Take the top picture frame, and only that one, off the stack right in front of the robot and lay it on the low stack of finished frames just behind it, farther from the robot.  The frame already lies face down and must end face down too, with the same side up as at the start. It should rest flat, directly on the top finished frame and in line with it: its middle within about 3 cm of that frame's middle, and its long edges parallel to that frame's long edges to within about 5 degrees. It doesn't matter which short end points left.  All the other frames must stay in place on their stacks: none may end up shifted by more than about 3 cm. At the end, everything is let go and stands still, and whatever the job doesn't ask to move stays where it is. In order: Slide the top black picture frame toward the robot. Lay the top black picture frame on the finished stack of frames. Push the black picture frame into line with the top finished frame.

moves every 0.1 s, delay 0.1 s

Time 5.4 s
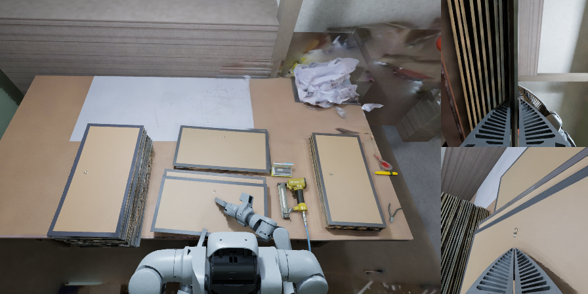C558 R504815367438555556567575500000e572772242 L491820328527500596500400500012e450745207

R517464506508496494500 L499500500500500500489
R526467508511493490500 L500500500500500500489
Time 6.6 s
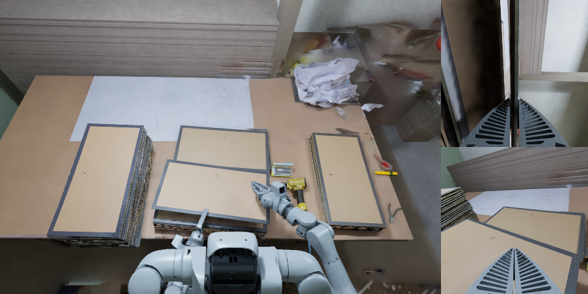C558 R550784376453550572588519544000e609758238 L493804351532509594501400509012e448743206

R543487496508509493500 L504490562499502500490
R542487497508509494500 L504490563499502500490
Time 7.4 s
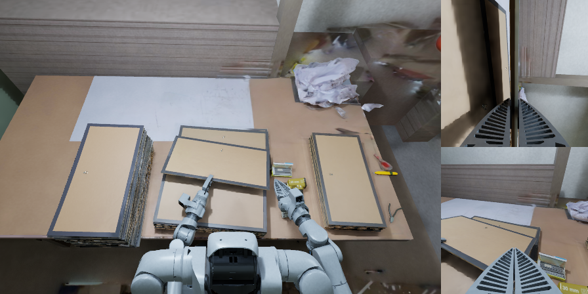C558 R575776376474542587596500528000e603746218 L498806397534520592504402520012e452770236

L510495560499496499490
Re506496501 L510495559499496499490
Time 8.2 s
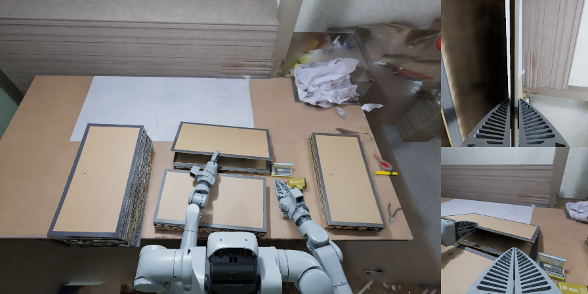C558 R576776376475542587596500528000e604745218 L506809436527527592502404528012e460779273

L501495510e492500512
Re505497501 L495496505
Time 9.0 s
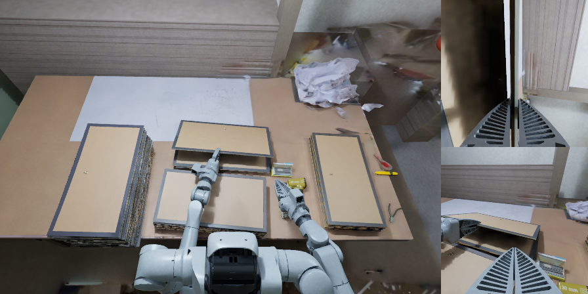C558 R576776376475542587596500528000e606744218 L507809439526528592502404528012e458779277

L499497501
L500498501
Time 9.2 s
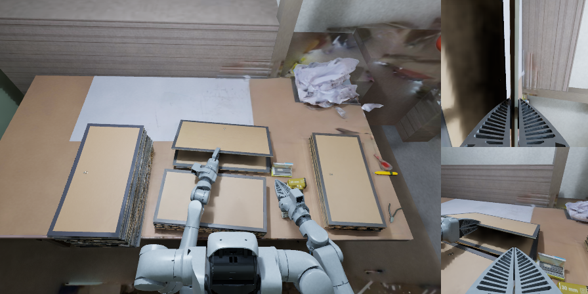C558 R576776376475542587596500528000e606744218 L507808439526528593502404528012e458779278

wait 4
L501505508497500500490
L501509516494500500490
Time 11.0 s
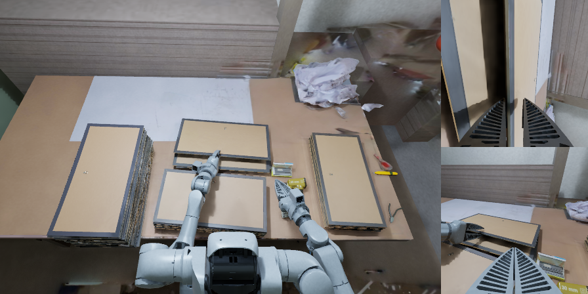C558 R576776376475542587596500528000e606744218 L507824440525553581503416554030e456777290

L500511494492500501500
L499509495494500501500
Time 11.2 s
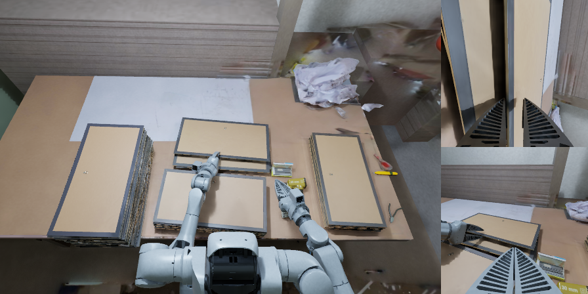C558 R576776376475542587596500528000e606744218 L507826439525557578503419558030e457777291

L499507495494500501500
L499508493493500501500e494498508
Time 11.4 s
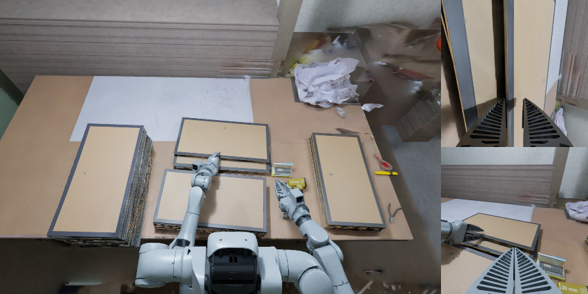C558 R576776376475542587596500528000e606744218 L507827439525560576504421561030e457776293

L499506494494500501500e493498509
L496506494494500501500
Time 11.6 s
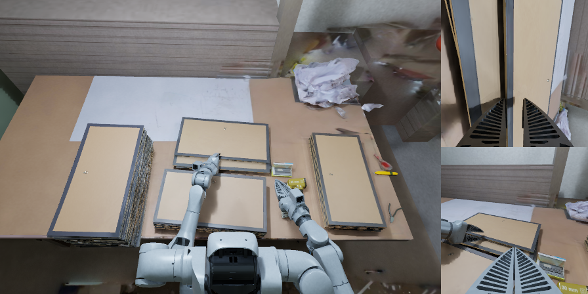C558 R576776376475542587596500528000e606744218 L507828438525563574504424564030e456776294

L497507494495500501500
L498505496
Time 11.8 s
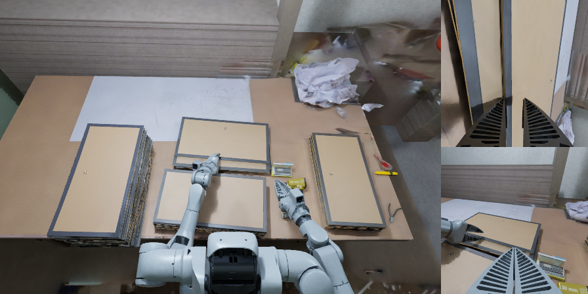C558 R576776376475542587596500528000e606744218 L507828437525565572504426567030e456776295

L499505496
L499505496
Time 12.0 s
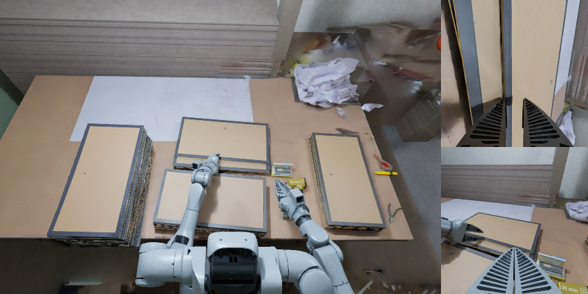C558 R576776376475542587596500528000e606744218 L507828437525566571504426567030e456776296

L499505496
L499506496
L499504497
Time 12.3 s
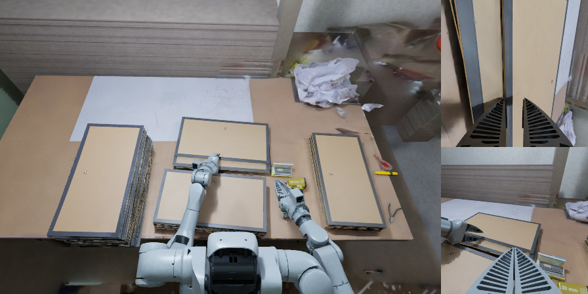C558 R576776376475542587596500528000e606744218 L507828437525566571504426567030e456776296

L499504498
L500503498
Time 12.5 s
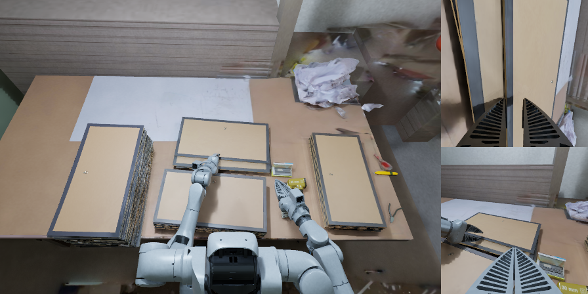C558 R576776376475542587596500528000e606744218 L507828437525566571504426568030e456776296

L500502499
L500502499
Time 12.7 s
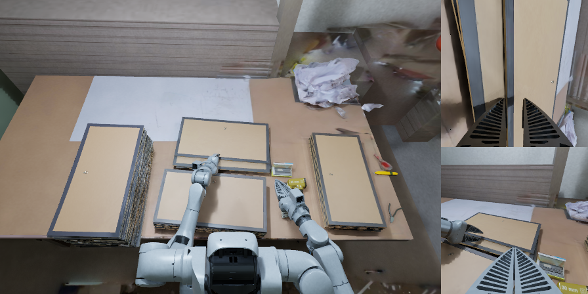C558 R576776376475542587596500528000e606744218 L506829436524567571504427568030e456776296

hold
hold
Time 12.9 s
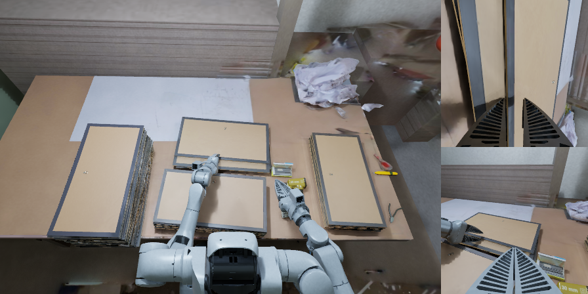C558 R576776376475542587596500528000e606744218 L506829436524567570504427568030e456776296

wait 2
L500496494
L499492488
L498481488504500499500
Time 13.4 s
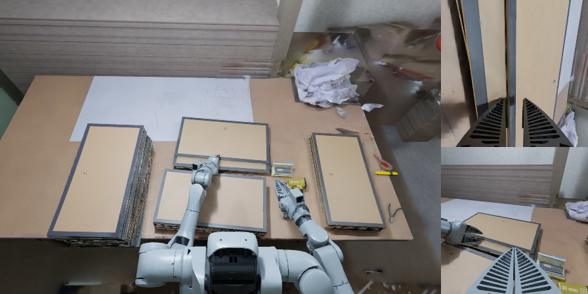C558 R576776376475542587596500528000e606744218 L507828435524567570504427568030e456776294

L498475490507500499500
L500486509503500500491
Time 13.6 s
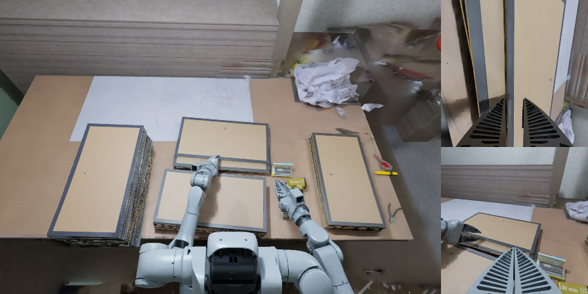C558 R576776376475542587596500528000e606744218 L506824432525565572504425566030e455777291

L502500527498500501491
L502500528498500501495
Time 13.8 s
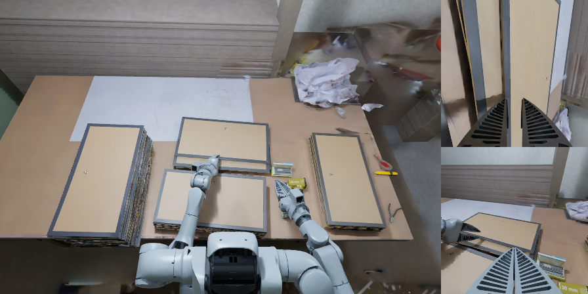C558 R576776376475542587596500528000e606744218 L506824434525564572504425566023e455776292

L502498531497500500491
L502501535496500500491
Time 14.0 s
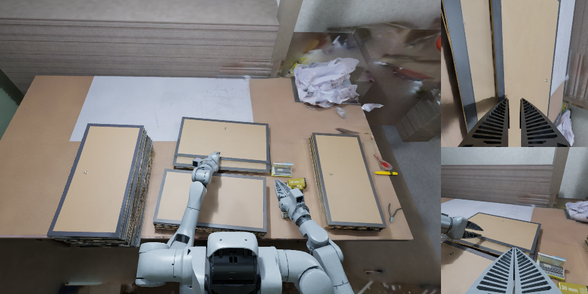C558 R576776376475542587596500528000e606744218 L507825439524566571505426567018e456774299

L503497530498500500500
L503497531498500500495
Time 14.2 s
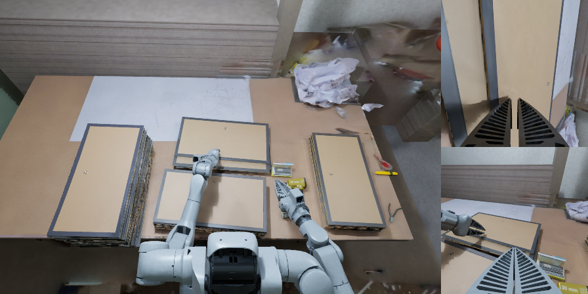C558 R576776376475542587596500528000e606744218 L507826445524569569506428570011e457772306

L503501536496500500495e499474545
L503497528e497478536
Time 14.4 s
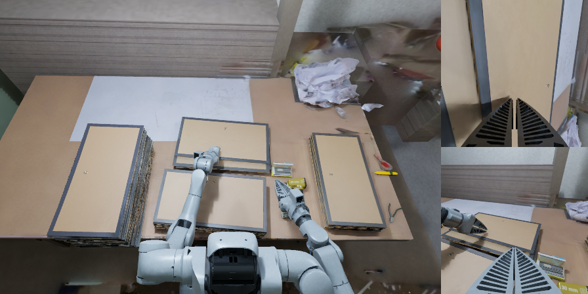C558 R576776376475542587596500528000e606744218 L508827451524571567506430572003e457768313

L499500519
L499511513500499500500
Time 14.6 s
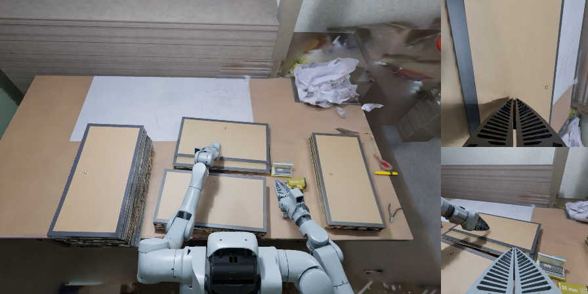C558 R576776376475542587596500528000e606744218 L508828455523572566506431572001e457764319

L500512507
L502506504
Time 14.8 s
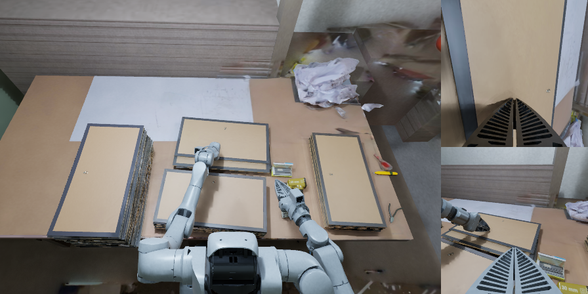C558 R576776376475542587596500528000e606744218 L508831457523572566506432573001e457763321

L502505503
L502508501
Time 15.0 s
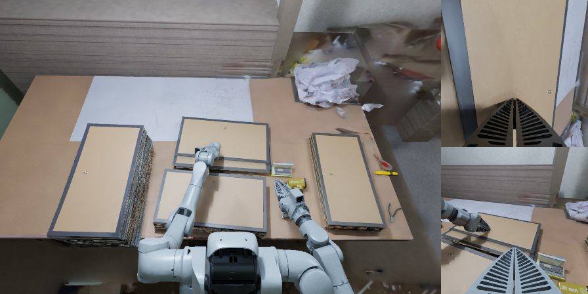C558 R576776376475542587596500528000e606744218 L508831458522572566506431572000e457762322

L500500500500500500505
L500500500500500500505
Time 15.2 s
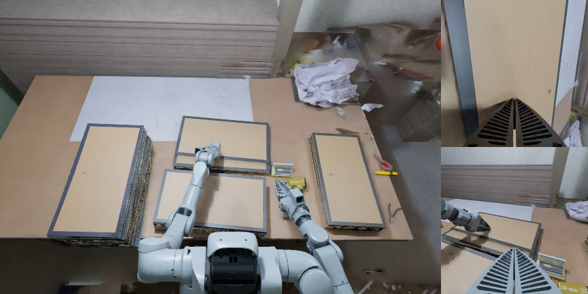C558 R576776376475542587596500528000e606744218 L508831459523571567506431572000e457762322

L499497500500500500505
L499494500500500500505
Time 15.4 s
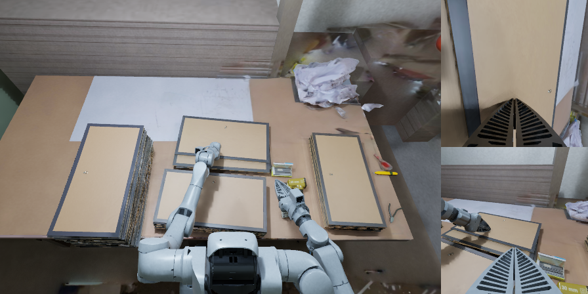C558 R576776376475542587596500528000e606744218 L508831458523571566506431572000e457762322

L499495501500500500505
L499498501500500500505
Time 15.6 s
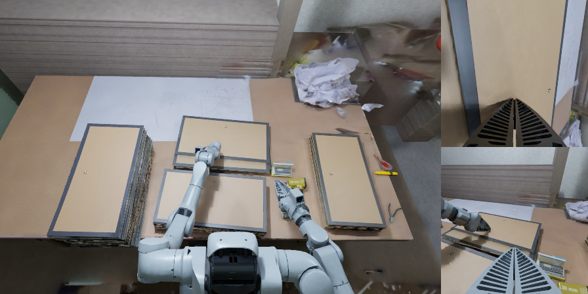C558 R576776376475542587596500528000e606744218 L508831458523571566506431572000e457763322

L499498502501500500505
L499490502
